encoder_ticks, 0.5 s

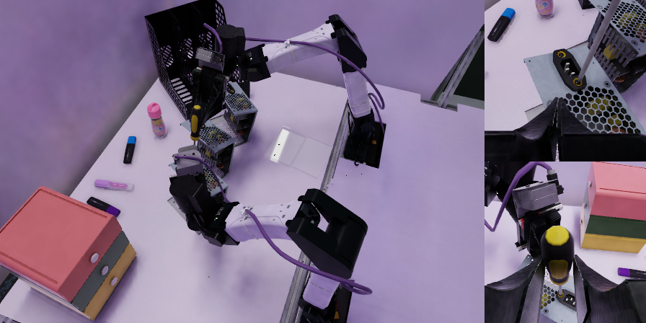R joints 26 112 92 25 -64 0, 399 61 311, 0 100 4, 100 0 9, 26. L joints -8 91 48 27 44 11, 409 138 169, 60 -78 -20, -79 -61 0, 0. Camera 84 595 942, 21 -57 -80, -94 -35 0
2343,3318,3098,2327,1321,2046,26,1960,3078,2593,2357,2550,2172,0

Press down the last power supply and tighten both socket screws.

2371,3282,2996,2338,1474,2072,0,1960,3078,2593,2357,2550,2172,0
